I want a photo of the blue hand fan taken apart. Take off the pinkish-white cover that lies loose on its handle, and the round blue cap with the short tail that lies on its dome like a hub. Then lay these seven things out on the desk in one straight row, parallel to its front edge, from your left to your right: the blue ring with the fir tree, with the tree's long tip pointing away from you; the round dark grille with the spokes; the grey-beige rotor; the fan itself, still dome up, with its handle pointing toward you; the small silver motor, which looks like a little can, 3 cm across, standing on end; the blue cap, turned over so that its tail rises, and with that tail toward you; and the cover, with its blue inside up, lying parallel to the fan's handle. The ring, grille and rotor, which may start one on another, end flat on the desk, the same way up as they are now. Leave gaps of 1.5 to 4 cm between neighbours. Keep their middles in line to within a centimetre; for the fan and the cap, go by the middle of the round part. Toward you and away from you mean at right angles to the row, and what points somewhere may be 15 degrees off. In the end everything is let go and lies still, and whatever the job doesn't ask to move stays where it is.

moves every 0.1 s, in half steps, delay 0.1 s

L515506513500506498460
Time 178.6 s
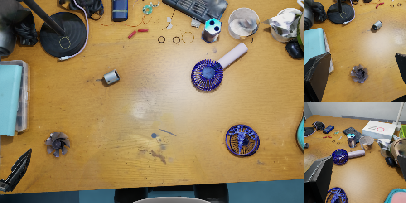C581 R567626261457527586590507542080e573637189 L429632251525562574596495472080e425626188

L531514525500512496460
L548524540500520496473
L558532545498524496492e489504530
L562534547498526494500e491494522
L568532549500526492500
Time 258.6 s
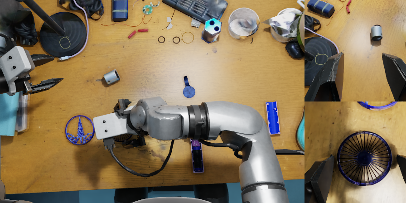C581 R469682259450586488476500597079e534635259 L441657291570562536545500411047e423619231

R506462502500508500500
R512458505500514500500
R519472513502528500500
R525488517502538502500
R529500519502542504500
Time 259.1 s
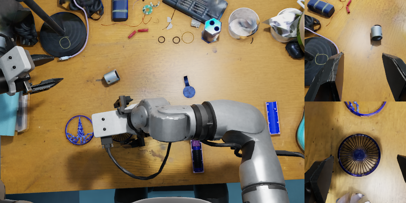C581 R472675261448586497491497600079e535636258 L441657291570562536545500411047e423619231

R529498519502542506500
R529496521502542508500
R529498519502540508500
R527498513499538512500
R527500513499538512500
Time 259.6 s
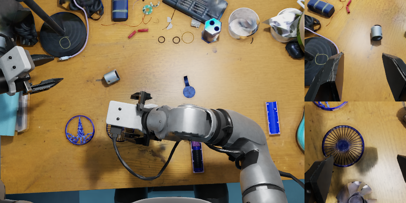C581 R478675267445581517524495597079e538645252 L441657291570562536545500411047e423619231

R525498513499536516500
R525498515501536516500
R523498513501536518500
R525498515501536520500e541518470
R521494513501532524500e551510472
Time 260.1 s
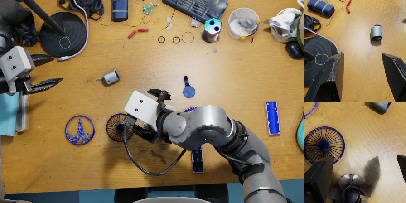C581 R484674272443574536553499585079e544653243 L441657291570562536545500411047e423619231

R518496509499530526500
R512498505497530528500
R519498513501532526500
R529496521497532514500
R537496526492530504500
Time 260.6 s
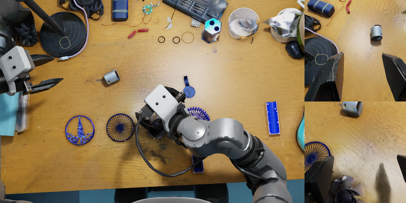C581 R490674277443564552573509568079e551655237 L441657291570562536545500411047e423619231

R545500526484530493500
R551508524481530485500
R551508526481530483500e501484528
R549510522481528483500e509480528
R534512511485520487500
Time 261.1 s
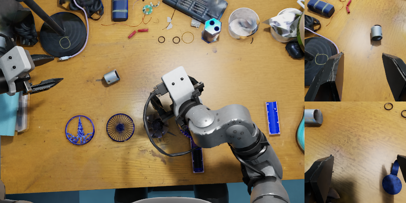C581 R502672287464572559589507545079e549655239 L441657291570562536545500411047e423619231

R522512505486514491500
R524510507490514492500
R522508509490514492500
R520508507492512492500
R516508505492510494500
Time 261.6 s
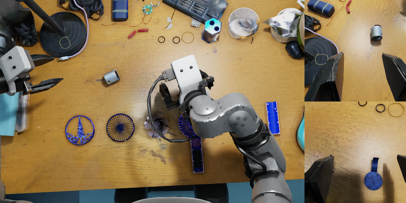C581 R507672290476577559594504533079e550652242 L441657291570562536545500411047e423619231

R510508498494504496500
R508506500496504496500e514488509
R510506502496504496500e516486509
R508508500494506494500
R506510498494506496500
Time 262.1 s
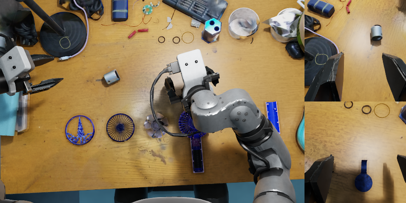C581 R510672292482578559596502527079e552650244 L441657291570562536545500411047e423619231

R504508496496502496500
R500508494
R498508494
R498508494
R498508494
R498506494
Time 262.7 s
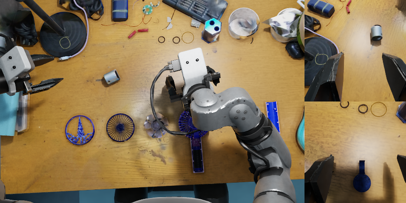C581 R511673292484579559597501525079e552650244 L441657291570562536545500411047e423619231

R498506494
R498504496
hold
hold
hold
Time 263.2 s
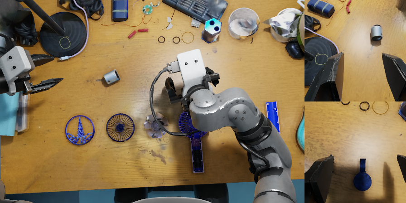C581 R511673292484580558596500526079e552650244 L441657291570562536545500411047e423619231

hold
R500514500498502500494
R500526500498502500494
R504532500500502500488
R502528500500502500488
R500522500502502500488
R500518500502502500488
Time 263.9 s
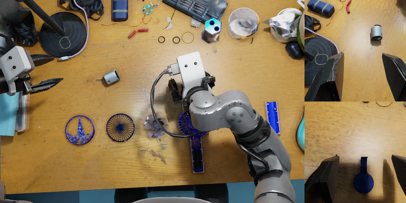C581 R511679291484580557597501526061e552652242 L441657291570562536545500411047e423619231

R500518500500500500488
R498516500500500500488
R500518500500502500488
R500514500500502500488
R498508500500502500488
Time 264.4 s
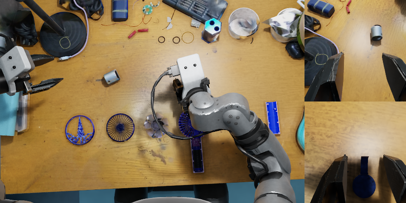C581 R511682291484580557597500526039e552652241 L441657291570562536545500411047e423619231

R498504500500500500491
R500502500500500500495
hold
hold
hold
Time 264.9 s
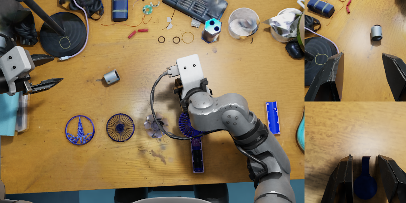C581 R511682291484580557596501526031e552653241 L441657291570562536545500411047e423619231

hold
hold
R500500498500500500494
R500500498500500500494
R498500500500500500488
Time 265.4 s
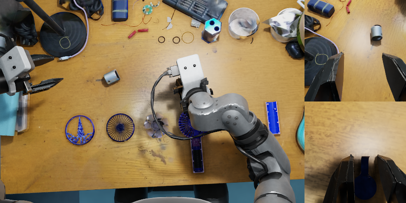C581 R511683291484581557597500526026e552653241 L441657291570562536545500411047e423619231

R498498500502500500488
R498498500500500500488
R498498500500500500491
R498500500500500500493
R496500500500500502495
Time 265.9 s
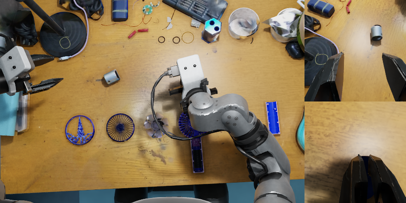C581 R511683291485580558597500526008e552653241 L441657291570562536545500411047e423619231

R498500500500500502495
R500500500500500500495
R500488500500500500504
R500478500
R498472500
R498478500
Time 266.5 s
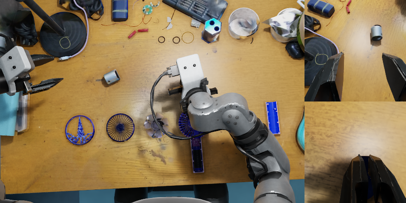C581 R511680291485581557597500526008e552652241 L441657291570562536545500411047e423619231

R500482500500496500500 L502502500
R502484500500494498500
R504482498502492496500
R506484498502494496500
R504482498500494496500
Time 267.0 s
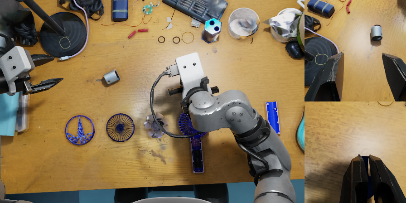C581 R511677291484581557596498529008e552651243 L441657291570562536545500411047e423619231

R504484500500494498500
R504490500
R506494500
R504494502
R504496502
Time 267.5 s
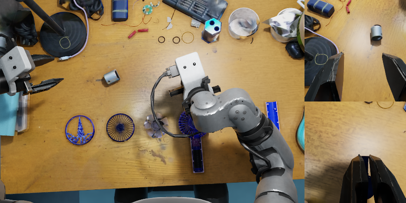C581 R512676290483581556595497532008e553650244 L441657291570562536545500411046e423619231

R504496502
R504496502
hold
hold
hold
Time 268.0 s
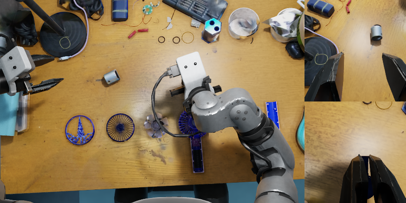C581 R512675290483581556595497532008e554649244 L441657291570562536545500411046e423619231

hold
R506500496500486492500 L502502500
R512500491501472484500 L506502500
R515502485501460478500 L508504500
R511506478499456478500 L508504498
R511506478499456480500e535460514 L506506500
R513504479501458480500e538456512 L508506500
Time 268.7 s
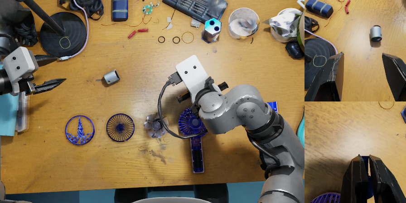C581 R515675288480583552582485555008e558645246 L442658291570562535545501411046e423619231

R515504481503460478500 L510506500
R509506478501458482500 L512506499
R517506485501458480500 L512508499
R523502489505460480500e528462503 L512508501
R524498493507462480500e534450502 L514508501
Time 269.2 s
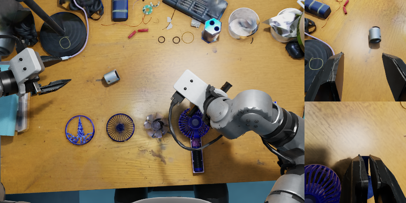C581 R519675283476585546557474578008e564637247 L445660291570562535545500411046e423620230

R519502489507460480500 L514508501
R511506484503458484500 L516508501
R515504489505458484500 L514508501
R515504489507458484500 L514508501
R513504487507458484500 L514510499
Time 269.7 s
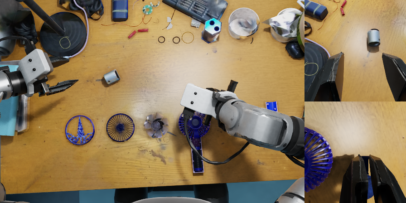C581 R523675280474587541526465590008e571626246 L448662291570562536545501411046e423620230

R515504487507456486500 L516510499
R515504487507456486500 L516508501
R515504487509456486500 L516508501
R513504487509456486500 L516510501
R517504489509456486500 L518510499
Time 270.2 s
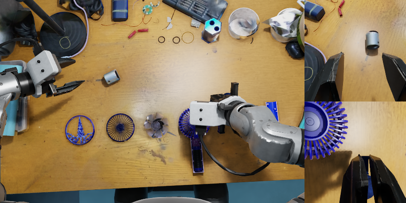C581 R527676276471589536492460591008e576616242 L451664291570562536545501411046e423620230

R517504489509454486500 L518510501
R519502487507454486500 L518510501
R521504489507454486500 L518510501
R523504487501458484500 L518510499
R525506485495460480500 L518510499
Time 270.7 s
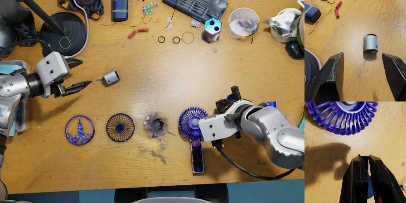C581 R530676272468590529459459582008e579611237 L455666291570562536545501411046e423621230

R529504483489462477500 L518512499
R533506483485462477500 L518512501
R535506484485462479500 L516512501
R535506482483462479500 L516510499
R535506482483462481500 L516512499
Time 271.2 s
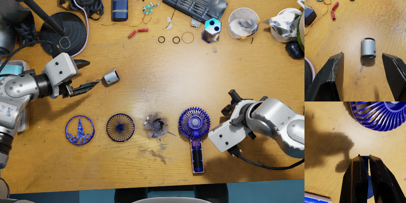C581 R535676267475596510431475568008e579609237 L459668291570561536546500411046e423622231

R535506482483462483500 L518512499
R533506481481462485500 L516512499
R533504481481462485500 L516510499
R533504481479462487500 L514510499
R535504482478462489500 L514510499
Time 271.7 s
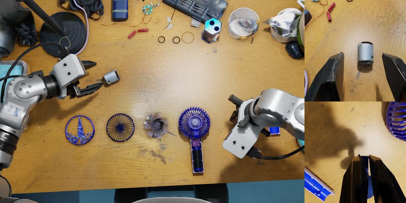C581 R540676262484598489412491546008e577609239 L462670291570561536546500411046e424623231

R535504482478462491500 L512510499
R535502482476462493500 L512508501
R533502481476464495500e489524520 L512508501
R533502481474464497500e489526520 L510506498
R531500483476466501500 L508504498
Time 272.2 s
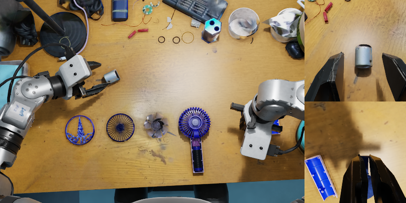C581 R546677256495595468402501518008e575612244 L464671291570561536546500411046e424624232

R529498485476466503500 L508504498
R527508485478472501500 L506506500
R525516489482478501500 L506504500
R520516493488486499500 L504504500
R516516495492494500500
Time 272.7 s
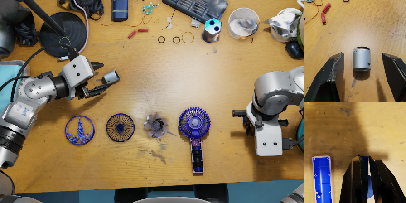C581 R550679254501589454400499495008e571617248 L465672291570561536546500411046e424624232

R512516497
R512518501e494502508
R508516502e494502508
R512518503
R510518500
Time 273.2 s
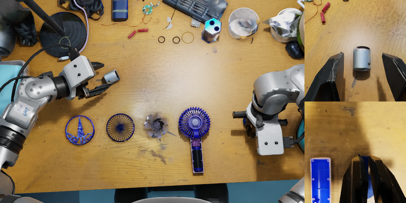C581 R551681253502588453400499493008e570618249 L465672291570562536545500411046e424624232

R508512500
R506506502
R506504502
R506504502
R506504502
R506502502
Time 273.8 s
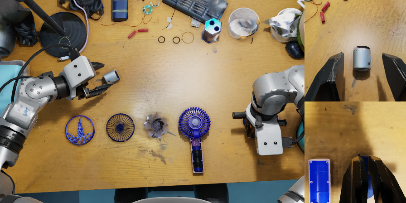C581 R551683253502588453400499493008e570619250 L465673291570562536545500411046e424624232

R506502500
hold
hold
hold
hold
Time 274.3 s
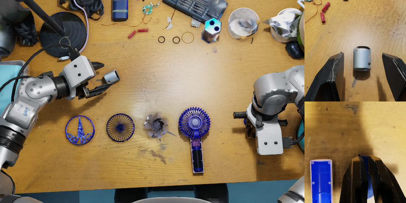C581 R552683253503588453400500494008e570620249 L465672291570562536545500411046e424624232

hold
R500498500500500498517
R500498500500500498517
R500486500500502500511 L502506500
R498474500 L500514500
R498456500 L498524500498500498500
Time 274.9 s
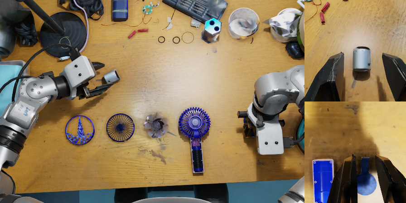C581 R552681254502588453400500496023e570618249 L466673291571562535545500411046e425625233

R496452498 L496528502
R496454494 L494528500
R496464492 L494526498
R496474494 L494520498
R496478496 L494516498
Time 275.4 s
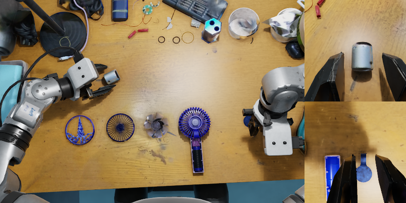C581 R552672254502588453400500495023e571611248 L466678291571561535545499411046e426628234

R496482498e494476504 L496514498
R498482498e492474506 L496514498
R500486494 L496512498
R502490490 L496512498
R498488494 L496512496
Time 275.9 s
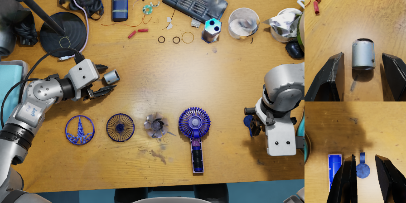C581 R552668254502588453400500496023e571607248 L466680291571561535545499411046e426629234

R498486498 L496512496
R498490498 L496510498
R498496498 L496506498
L496506496
L496504496
